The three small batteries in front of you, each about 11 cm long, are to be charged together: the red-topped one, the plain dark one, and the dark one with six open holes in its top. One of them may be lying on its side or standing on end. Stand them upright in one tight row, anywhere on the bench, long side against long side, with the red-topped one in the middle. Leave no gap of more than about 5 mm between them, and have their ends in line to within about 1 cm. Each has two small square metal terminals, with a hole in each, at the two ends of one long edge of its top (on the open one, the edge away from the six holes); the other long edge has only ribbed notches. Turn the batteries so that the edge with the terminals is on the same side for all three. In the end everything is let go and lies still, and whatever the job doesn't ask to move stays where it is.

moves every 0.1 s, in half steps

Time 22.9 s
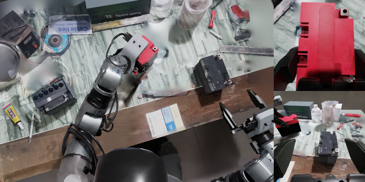C579 R569668277459525588591507540082e561677209 L503695313540580544579495439069e471665258

L471496539506434505490
L470496537506438508490
L469494535507444510490
L475496531510460510490
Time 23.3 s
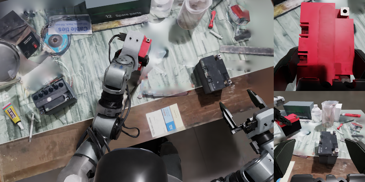C579 R569668277459525588591507540082e561677209 L501697316521582553595494470069e481665256

L483502527512476509490
L489496523512490509490
L497486520513498508490
L501480519513502508490
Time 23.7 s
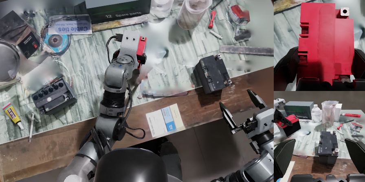C579 R569668277459525588591507540082e561677209 L498700317516583554598495479069e483664255

L503478518513504508490
L502478516513504508490
L503478515513504508490
L503480515512504506490
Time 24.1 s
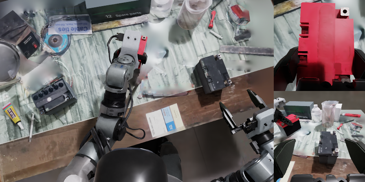C579 R569668277459525588591507540082e561677209 L499699318515582556597497478069e484664255

L501484512510502503490
L501492504
L500496503
hold
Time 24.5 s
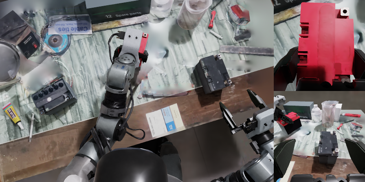C579 R569668277459525588591507540082e561677209 L499697319515580558597499477069e484664255

L499504498
L499504498
L498514497
L498524494
L499526496
